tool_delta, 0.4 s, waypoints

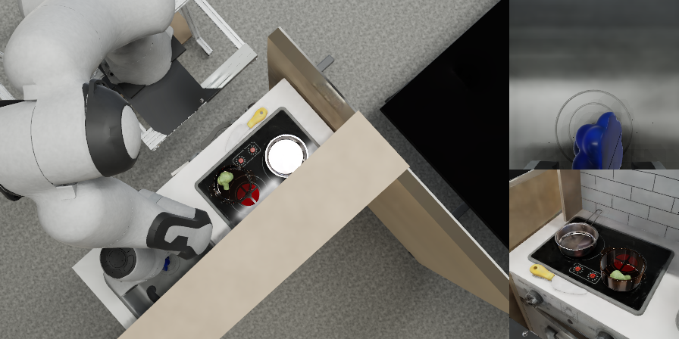R -238 1237 -152, 7 99 -12, -75 -3 -66, 39. Camera 1217, -1 100 4, 100 1 0

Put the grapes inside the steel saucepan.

R505502521497502499501
